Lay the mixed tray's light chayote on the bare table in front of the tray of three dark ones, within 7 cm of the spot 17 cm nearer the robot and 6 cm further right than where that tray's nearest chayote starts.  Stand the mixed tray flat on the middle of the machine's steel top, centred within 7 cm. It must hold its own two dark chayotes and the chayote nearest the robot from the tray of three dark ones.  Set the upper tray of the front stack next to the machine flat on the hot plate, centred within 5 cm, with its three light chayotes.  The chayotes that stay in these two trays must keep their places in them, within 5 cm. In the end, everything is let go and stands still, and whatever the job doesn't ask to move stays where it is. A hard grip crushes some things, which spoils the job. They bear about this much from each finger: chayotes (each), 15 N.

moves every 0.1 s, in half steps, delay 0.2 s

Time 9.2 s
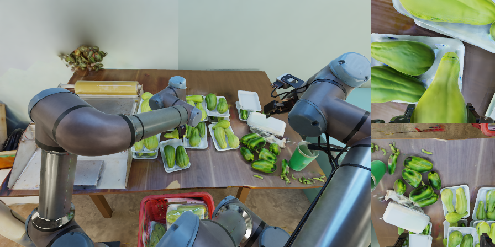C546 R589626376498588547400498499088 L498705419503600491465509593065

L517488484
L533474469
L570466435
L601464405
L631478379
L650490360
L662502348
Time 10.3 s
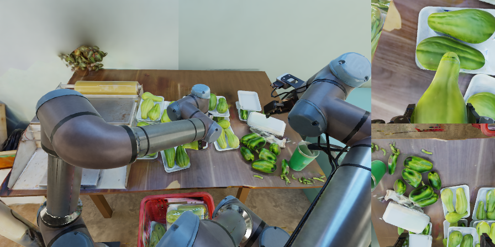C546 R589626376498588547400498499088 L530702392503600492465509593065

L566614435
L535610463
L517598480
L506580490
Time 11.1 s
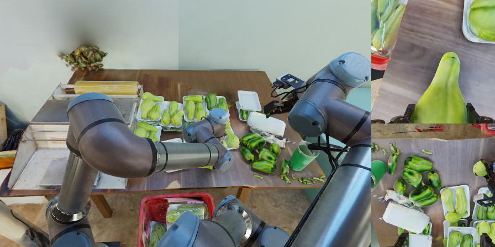C546 R589626376498588547400498499088 L541720382503600492465509593065

L497512498
L497508498
L498506499
L498504499
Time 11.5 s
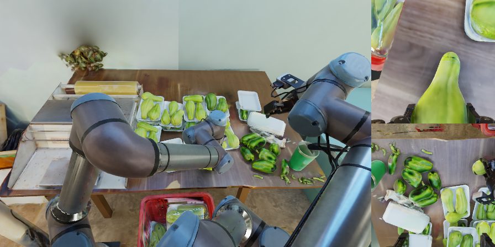C546 R589626376498588547400498499088 L540722382503600491465509593065

hold
hold
hold
hold
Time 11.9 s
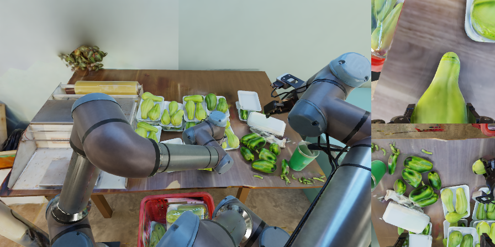C546 R589626376498588547400498499088 L540722382503600491465509593065

L500498500500500500507
L500496500500500500507
L500476500500500500507
L500456500500500500507
L497424505
L494400510
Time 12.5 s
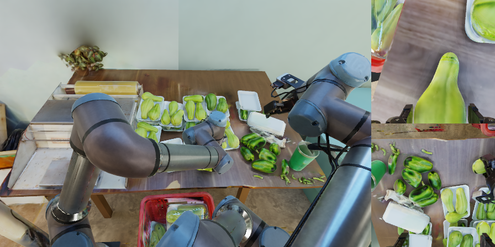C546 R589626376498588547400498499088 L540721382502600491465509593072

L470376529
L449356548
L424360570505496503460
L402370587506490509460
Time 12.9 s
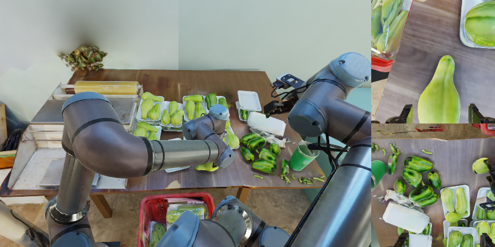C546 R589626376498588547400498499088 L537707384502600491465509593072

L397402591519474526460
L399430588528456543490
L403460586537442558460
L405478582543434567474
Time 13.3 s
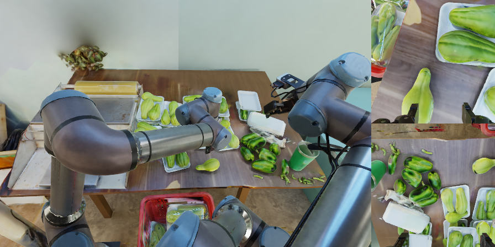C546 R589626376498588547400498499088 L526695394493600497456500590037

L406494583546430571485
L405500582548430574485
L405504582548428574500
L405506582548428574500
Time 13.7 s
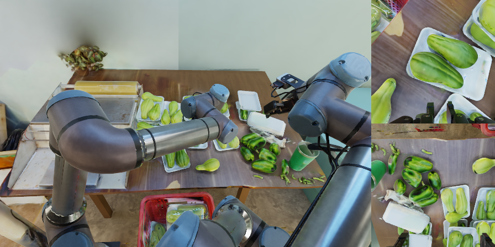C546 R589626376498588547400498499088 L514694404464593508437470571017

L405508582550428575500
L405508582549428577500
L404512579547428576500
L405514573548430574500
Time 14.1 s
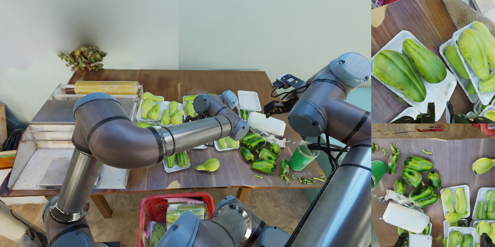C546 R589626376498588547400498499088 L504695412438578509433441546017

L407526560537446558500
L407538548528460543500
L413548534516476527500
L419556521509486515500
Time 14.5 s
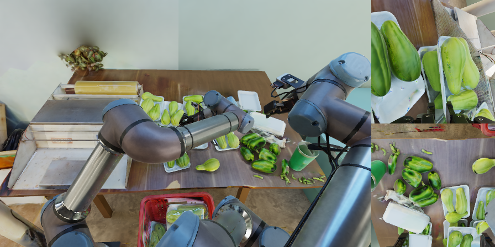C546 R589626376498588547400498499088 L491698421416555500446417515017

L442544511505494508500
L459534505
L477520502
L487510502
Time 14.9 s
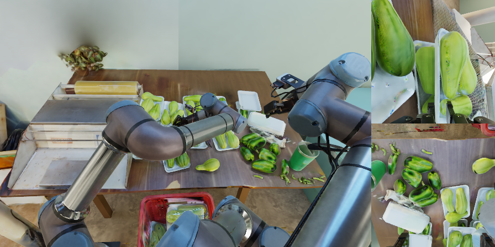C546 R589626376498588547400498499088 L484703423414551498449414510017

L493502503
L496500502
hold
hold
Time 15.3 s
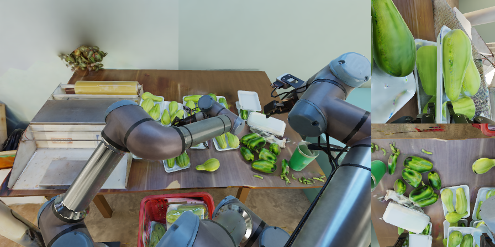C546 R589626376498588547400498499088 L483704423414550499450414510017

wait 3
L483510501
L467518501
L451528503
L442534502
L442534502
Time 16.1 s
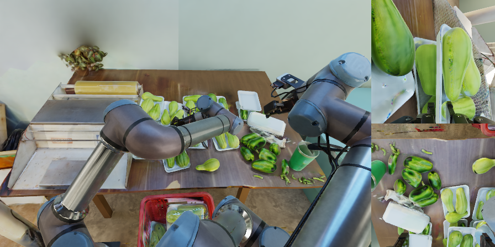C546 R589626376498588547400498499088 L480705423414551499450414510017

L446532500
L449530499
L452528498
L454526498
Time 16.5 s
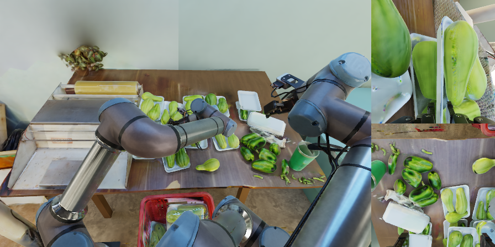C546 R589626376498588547400498499088 L473709423414551499450414510017

L456526499
L466520498
L477514500
L487508499
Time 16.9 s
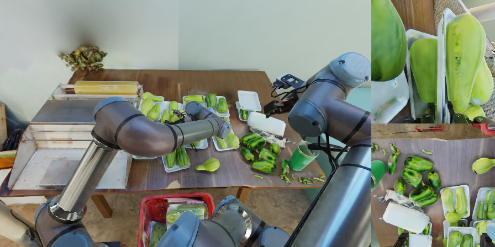C546 R589626376498588547400498499088 L468712423414551499450414510017

L493504500
hold
hold
hold
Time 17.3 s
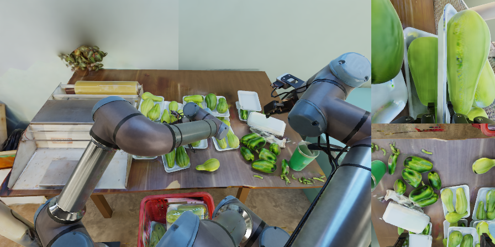C546 R589626376498588547400498499088 L467713423414551499450414510017

hold
hold
L501500498500498500492
L501500498500498500492
L501500498500498500492
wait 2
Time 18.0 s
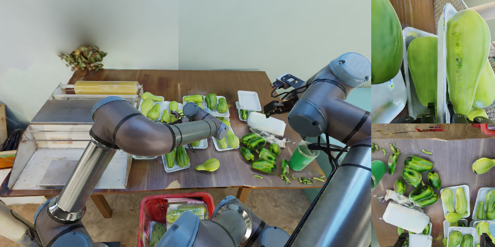C546 R589626376498588547400498499088 L466713423414551498450414510009

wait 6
L500492500
L501486498
L502476497502500501500
L503466495
L505444491509500505500
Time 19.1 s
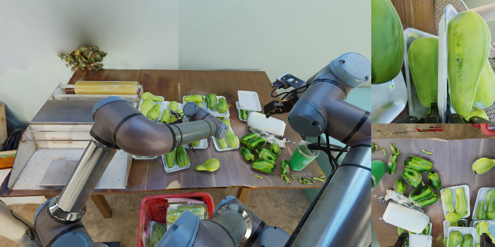C546 R589626376498588547400498499088 L466713423414550498450414510009

L506428490514502508500
L505416489518502513500
L505412489519502514500
L505430491514502511500
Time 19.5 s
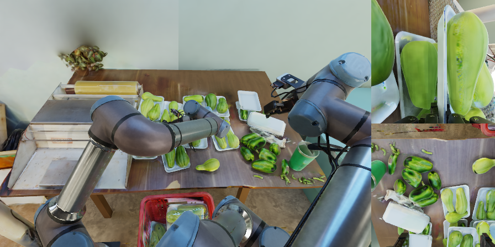C546 R589626376498588547400498499088 L467705422412547500453412506009

L504450493510502506500
L504470498507500504500
L503482499
L503488499
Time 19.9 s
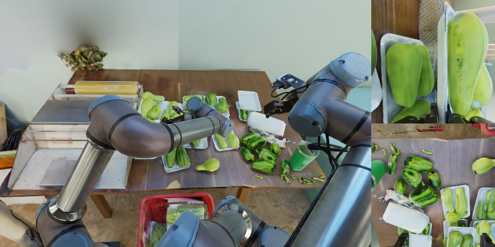C546 R589626376498588547400498499088 L467699421410544502456410502010

L502492501
L502494501
hold
hold
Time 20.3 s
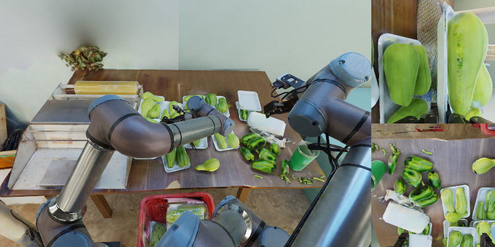C546 R589626376498588547400498499088 L467698421410544503456410501010

hold
hold
hold
hold
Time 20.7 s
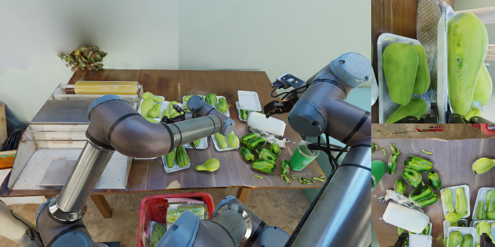C546 R589626376498588547400498499088 L467698421410544503456410501010

L500488477
L500476455
L500452416498496499500
L501432381498494499500
L476422356498492499500
L451418340500490500500
L400438358500492500500
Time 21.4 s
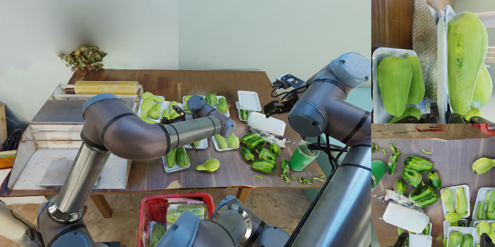C546 R589626376498588547400498499088 L467690408410544501456410500010

L355460380
L321482406
L300500424
L288508435
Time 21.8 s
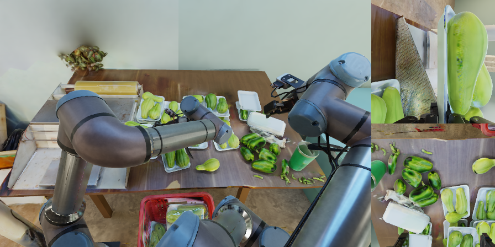C546 R589626376498588547400498499088 L456684394410545499456410499010

L283512441
L282518443
L280522444
L283538448
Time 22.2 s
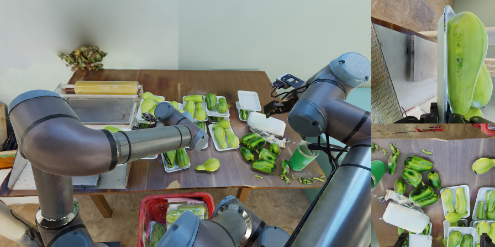C546 R589626376498588547400498499088 L431685387411545499455410499010

L283550451
L294574457
L300592462
L330606468
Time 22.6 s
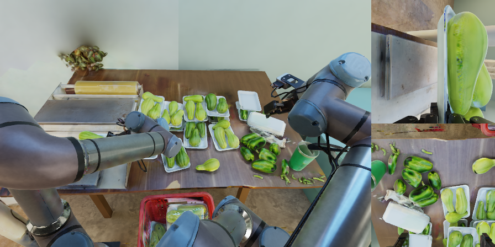C546 R589626376498588547400498499088 L402691381411545499455411499010

L357614473498500499500
L399612480498500496500
L436610486499500494500
L464592490500500488500
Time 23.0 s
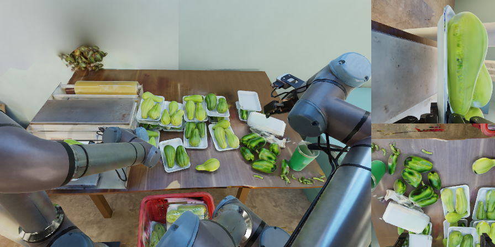C546 R589626376498588547400498499088 L385702378411545499455411499010

L481576493501500484500
L490560494500500481500
L494552494499500478500
L496536495499500483500
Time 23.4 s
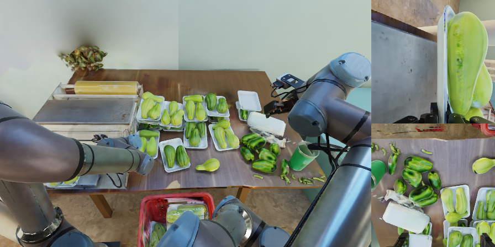C546 R589626376498588547400498499088 L381713378414551499449414498010

L498524496498500487500
L498516496498500492500
L498508496
L498506496
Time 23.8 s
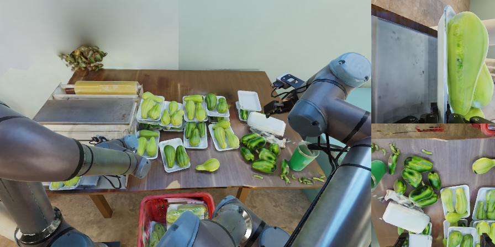C546 R589626376498588547400498499088 L381716378417556499444417499009

L498504496
L499502497
hold
hold
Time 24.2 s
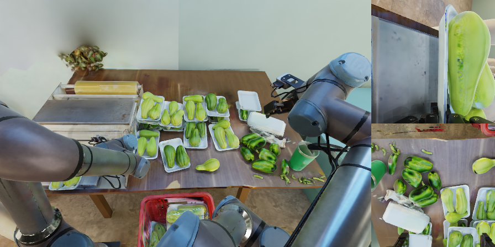C546 R589626376498588547400498499088 L381717377417556499444417499009

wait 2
L497496501502500501508
L496494500502500501508
L508494502502500501508
L520494503500500500508
L534494502
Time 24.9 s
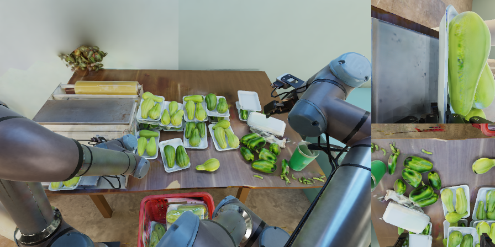C546 R589626376498588547400498499088 L381716377417556499444417499016

L547494503
L555476503
L559458503
L563436501501504498495
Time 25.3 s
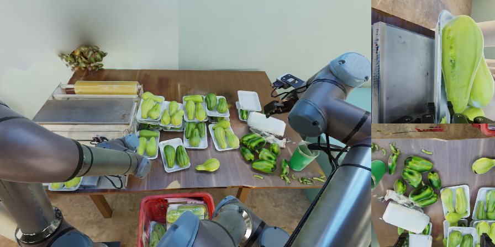C546 R589626376498588547400498499088 L385716377417556498444417499017

L567418499501508498495
L577388493500526493495
L588366486500540488490
L611354479499556483500
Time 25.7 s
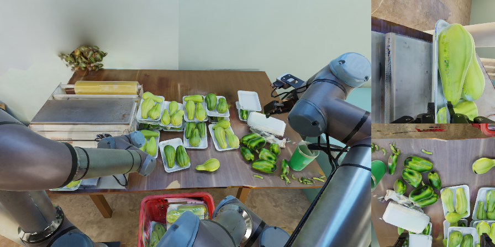C546 R589626376498588547400498499088 L392708377418557500443418501012

L630352472495568481500
L662386466494576482500
L687422463492580486505
L707466461493580489505
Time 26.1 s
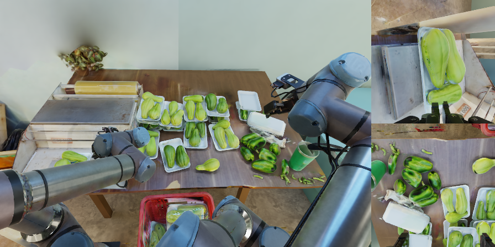C546 R589626376498588547400498499088 L406690375424562518440422515007

L720498459494578491505
L730520459494576494505
L733532458494576494500
L737538458494576494500
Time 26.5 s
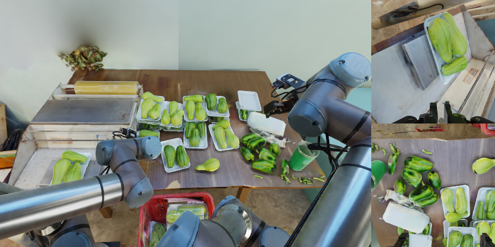C546 R589626376498588547400498499088 L434687370438567542446425539012

L737540458494576494500
L737542458494574494500
L738542457494574494500
L727554466494574494500
